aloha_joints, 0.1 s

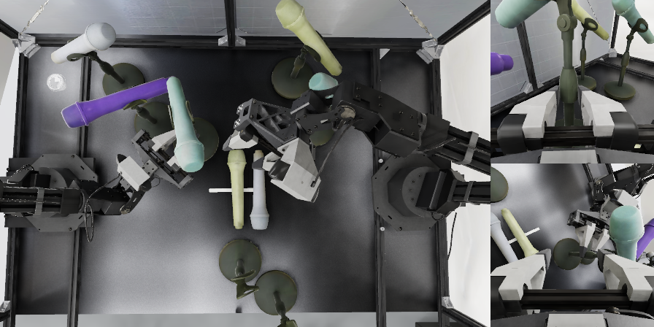R joints -22 -2 0 32 62 -98, 65 -17 336, -27 65 -71, 41 74 53, 64. L joints -5 2 58 -55 -71 25, 133 99 192, 71 -70 -3, -70 -71 -2, 24. Camera 4 -14 927, 8 -1 -100, 0 -100 1
[-0.092, 0.043, 1.011, -0.962, -1.232, 0.438, 0.37, -0.388, -0.037, -0.003, 0.552, 1.089, -1.715, 0.99]

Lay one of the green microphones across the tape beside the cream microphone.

[-0.127, 0.049, 1.129, -0.770, -1.272, 0.292, 0.00, -0.376, 0.107, -0.169, 0.556, 1.157, -1.745, 1.00]
